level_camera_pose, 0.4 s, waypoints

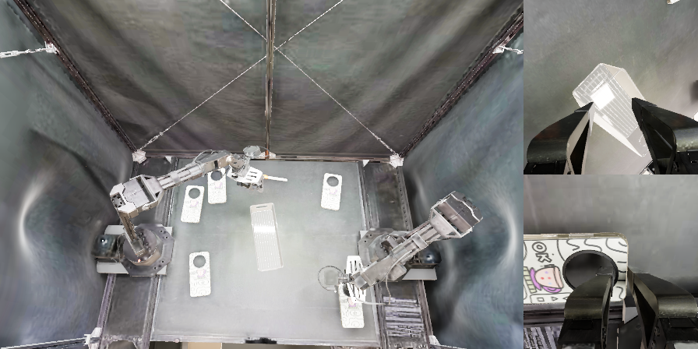R 323 1193 118, -3 100 5, 0 -5 100, 13. L -22 1090 447, 46 87 -17, 78 -49 -39, 40. Camera 1255, 0 91 42, 100 0 0
R581798280497600505500495600013 L494773362546587483578451461040

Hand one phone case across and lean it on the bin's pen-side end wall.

R569764304464592518476472593000 L518762346565573479568432472040
